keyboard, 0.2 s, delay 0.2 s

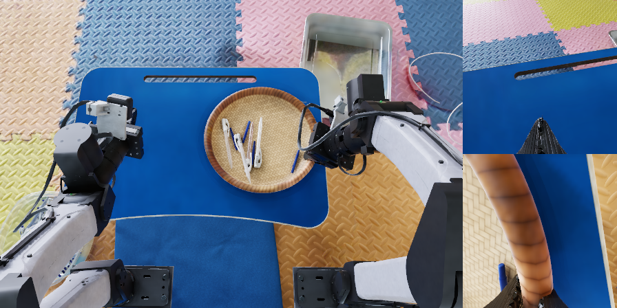R 167 694 219, -38 92 7, 87 38 -32, 11. L -212 624 290, 20 42 89, 97 3 -23, 0. Camera 722, -1 95 31, 100 1 0

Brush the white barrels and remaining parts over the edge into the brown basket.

R> s1 z13
